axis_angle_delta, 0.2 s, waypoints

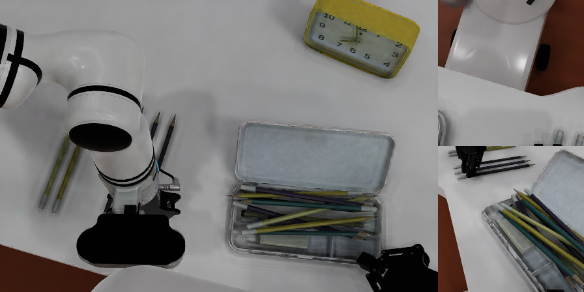R 249 -151 25, 29 69 -67, 92 -39 0, 0. L 234 139 24, -9 1 -100, -25 97 4, 12. Camera 109 9 752, 32 8 -94, 25 -97 0

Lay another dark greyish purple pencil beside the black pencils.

right position: 0.0 0.0 0.0; rotation: -0.75 0.55 -0.38 0.1
left position: 2.6 -3.8 1.6; rotation: 0.06 0.12 0.99 25.1; gripper: 0.4
